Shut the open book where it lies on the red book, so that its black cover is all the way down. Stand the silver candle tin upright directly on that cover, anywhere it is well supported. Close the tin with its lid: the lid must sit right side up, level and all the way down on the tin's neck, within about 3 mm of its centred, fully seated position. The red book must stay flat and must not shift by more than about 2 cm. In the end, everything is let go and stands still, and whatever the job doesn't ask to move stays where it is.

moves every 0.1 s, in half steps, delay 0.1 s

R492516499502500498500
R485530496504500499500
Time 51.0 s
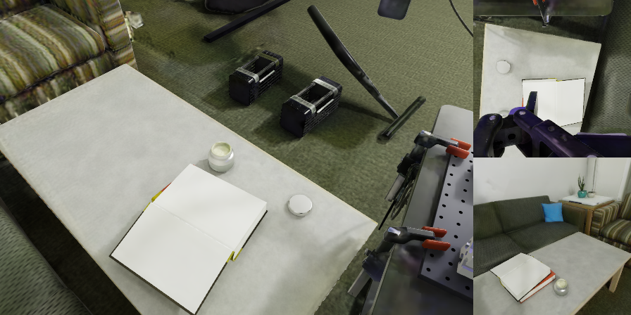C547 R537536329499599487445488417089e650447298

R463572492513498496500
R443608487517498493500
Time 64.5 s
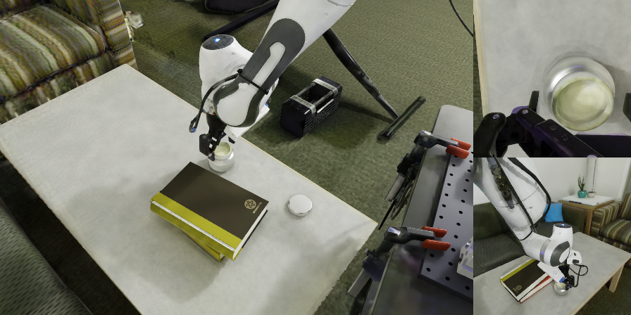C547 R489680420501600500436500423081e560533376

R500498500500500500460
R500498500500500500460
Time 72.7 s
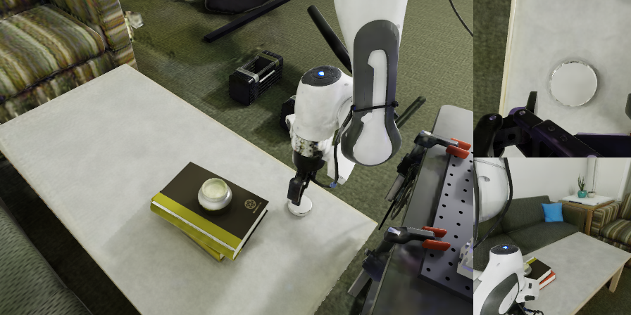C547 R543678381506600495446499416089e555509373

R499594504
R495588505
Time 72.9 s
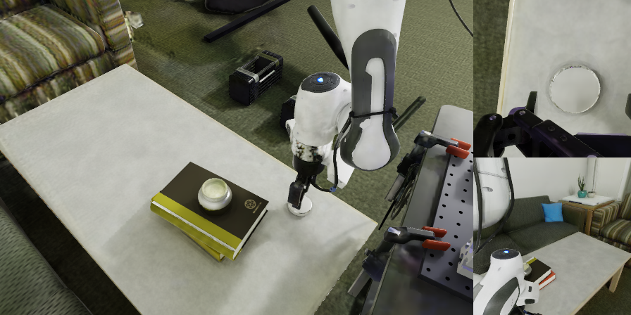C547 R544682380507600495447499415089e555513373

R493566507
R489548508
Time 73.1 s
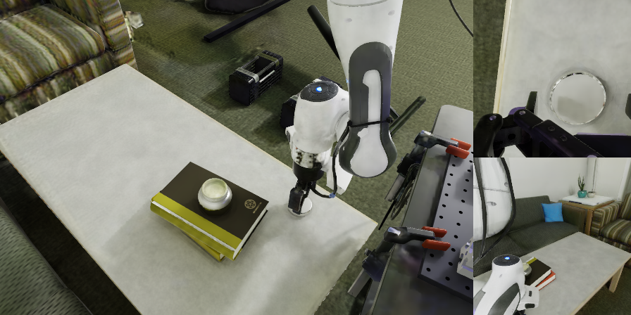C547 R544687380507600495447499415089e555518373

R489534508
R489526506
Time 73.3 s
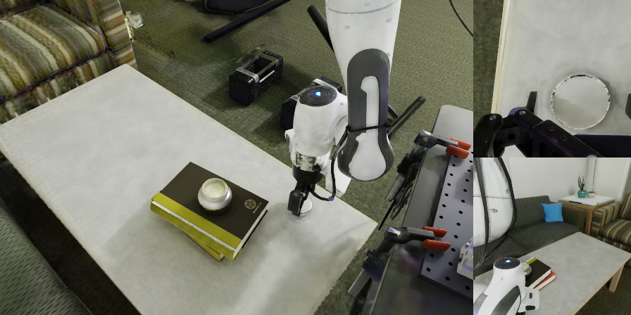C547 R544689381507600495447499415089e555520373

R491522505
R493522503
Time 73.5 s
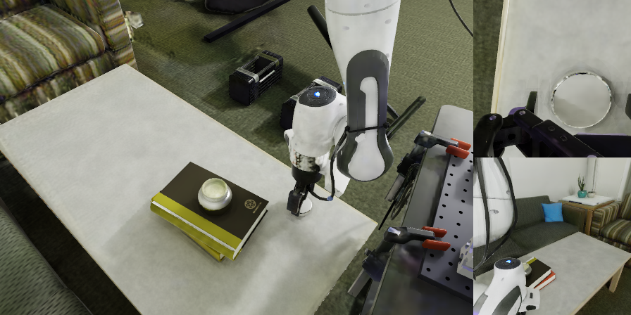C547 R544689381507600495447499415089e555520373

R494520501
R496516499
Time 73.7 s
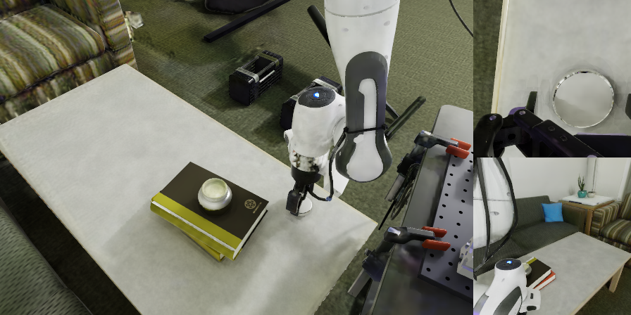C547 R543690381506600495446500416089e555521373

R496510497
R498504500
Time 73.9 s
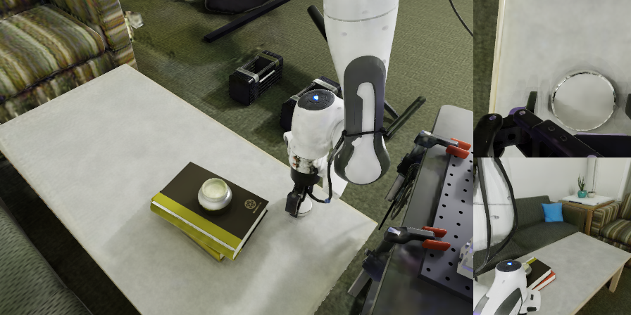C547 R543692381506600495446500416089e555523373

hold
R498496502
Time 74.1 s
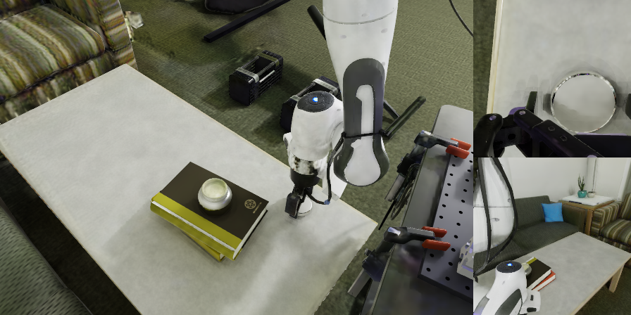C547 R543692381506600495446500416089e555523373

R498496500
R500496500
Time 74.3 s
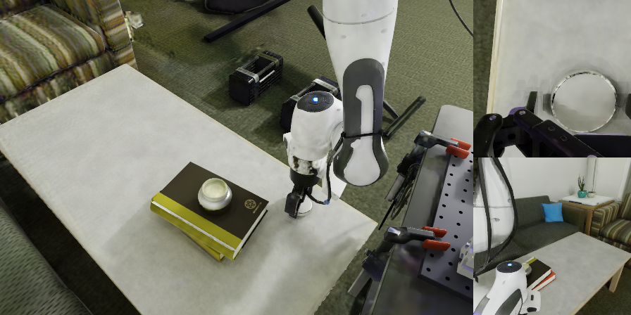C547 R543692381506600496446499416089e555524373

R500496498
R500496498
R500496498
R500496500
R502496500
R502496500
R502496500
R502496500
R504496501
R504496501
R504496501
R502496500500500498460
R502496500500500498460
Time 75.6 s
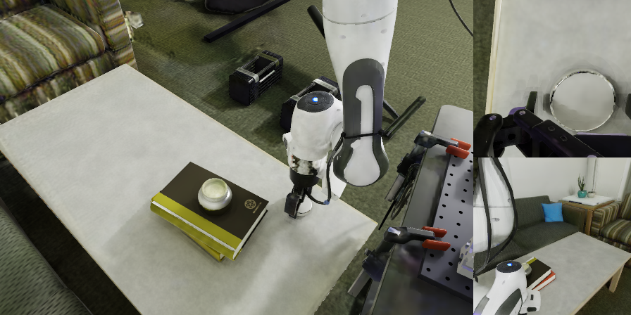C547 R543692381506600496446499416087e555523373

R502496500502500498460
R502498500500500498460
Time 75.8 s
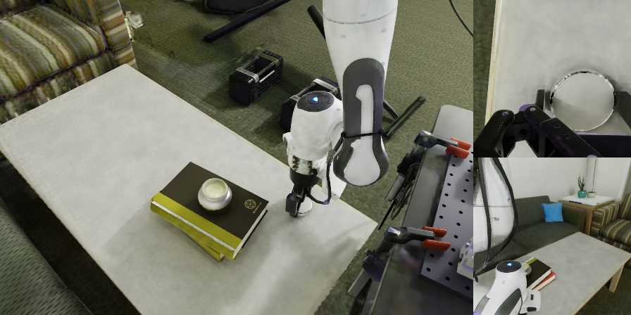C547 R543692381506600496446499416076e555523373

R502498500500500500460
R500500500500500500460
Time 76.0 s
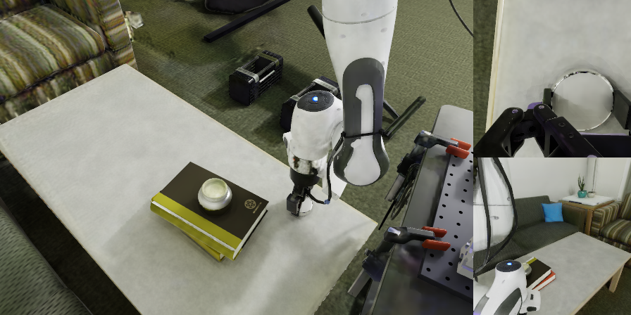C547 R543692381506600496446500416064e554523373

R500500500500500500460
R500500500500500500460
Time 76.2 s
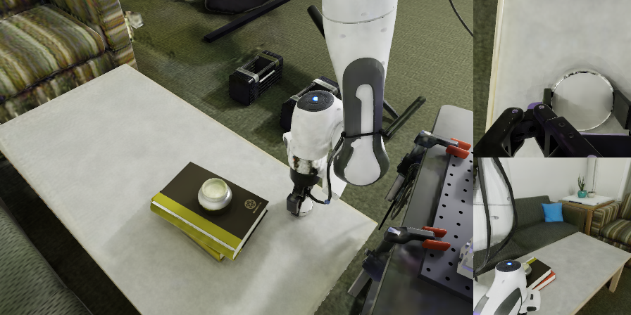C547 R543692381506600496446500416064e554523373

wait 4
R500482500
R500462500
R500410500
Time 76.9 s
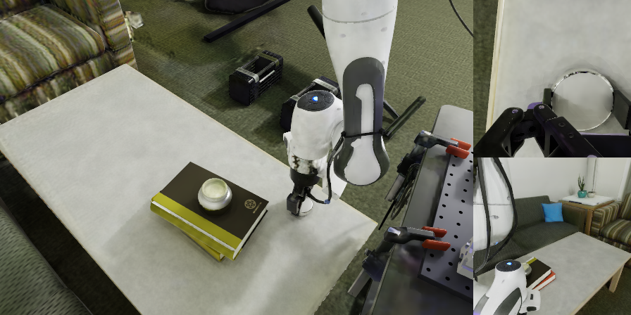C547 R543691381506600496446500416064e554522373

R498362500
R485324494502498502490
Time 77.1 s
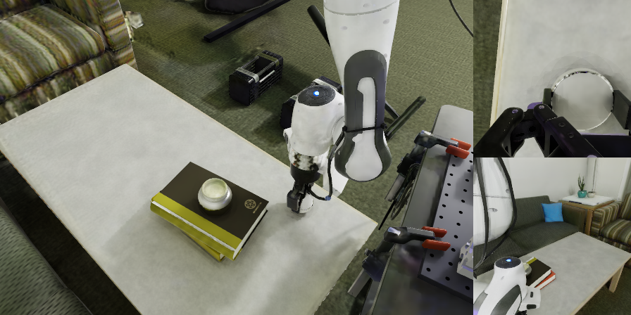C547 R542686382506600496446500416064e554517373

R474300488
R439310474503492505490
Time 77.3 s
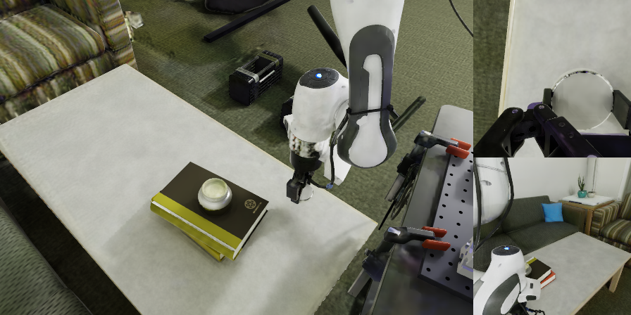C547 R540675382504600497446500416064e555507372

R409330461505490507490
R372374451506486511490
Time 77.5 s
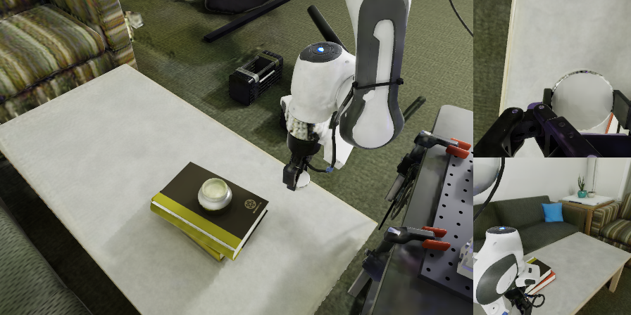C547 R535662382502600498448499415064e555494369

R346414447508484513490
R334452449510484514490
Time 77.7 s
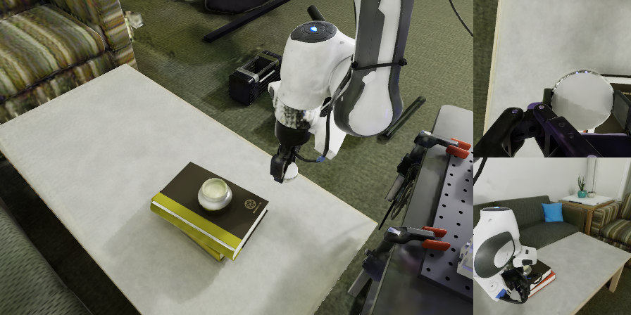C547 R525652378497600500451499413064e555486364

R329476455510486516490
R339494468510488514490
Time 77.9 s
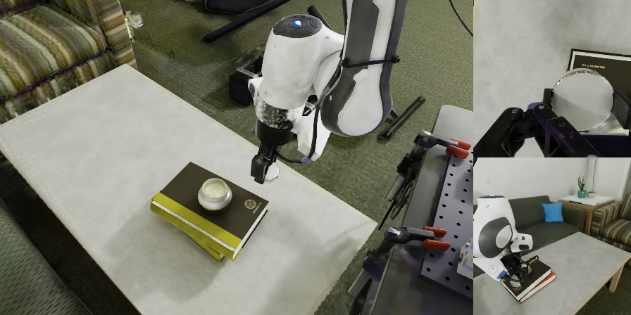C547 R513647373493600502456498410064e552482358

R348502478510490514490
R386516492507494509490
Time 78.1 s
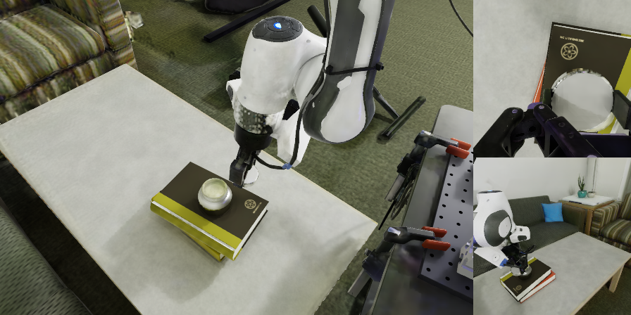C547 R501644369488599504460499409064e549482353

R417528501505498507490
R452532511
